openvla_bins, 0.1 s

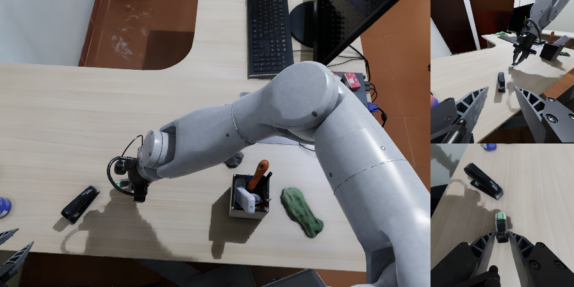R -231 107 823, -53 35 77, -2 -92 40, 23. L -435 217 679, 48 -48 73, 84 50 -22, 49. Camera 836, 0 -40 -92

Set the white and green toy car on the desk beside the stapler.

128 130 132 128 128 128 0 128 128 128 128 128 128 154
